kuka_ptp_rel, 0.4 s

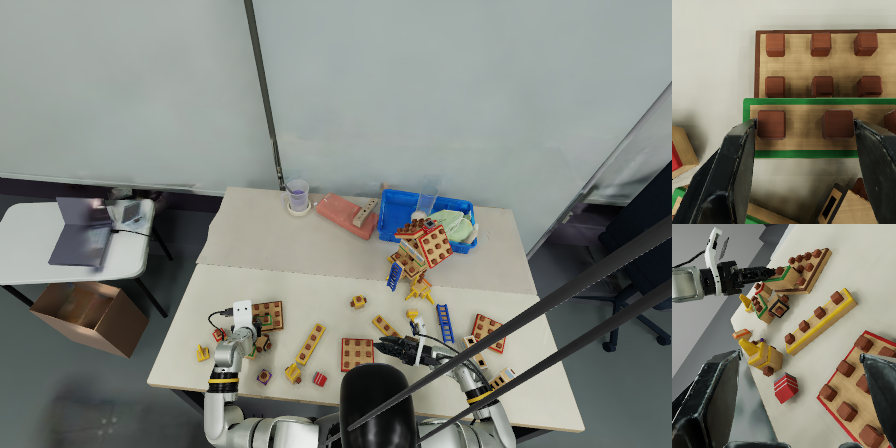R joints -9 -52 3 -17 90 50 25, 251 -61 134, 34 92 -21, 56 -38 -73, 60. L joints -15 56 11 -1 -73 66 21, 326 315 65, 68 13 -72, 18 -98 -1, 45. Camera -103 78 1016, 66 -1 -75, 2 -100 3

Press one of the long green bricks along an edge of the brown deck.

R: GRIP(61.0)
L: PTP_REL {A1 0.17, A2 -0.40, A3 -1.15, A4 0.30, A5 0.21, A6 -0.32, A7 0.61}
L: GRIP(0.0)
